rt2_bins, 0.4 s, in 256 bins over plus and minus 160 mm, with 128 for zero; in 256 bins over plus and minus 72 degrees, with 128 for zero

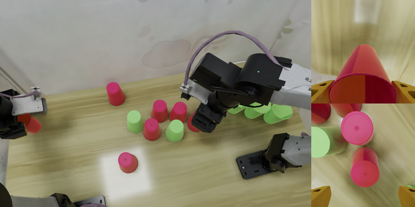R 173 -131 128, 14 15 -98, 71 -71 -1, 73. L 284 382 118, 3 1 -100, -100 -8 -3, 58. Camera -5 61 713, 37 -10 -92, -25 -97 0

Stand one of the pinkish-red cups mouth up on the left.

0 129 128 128 128 128 128 54 127 128 127 128 128 128 124
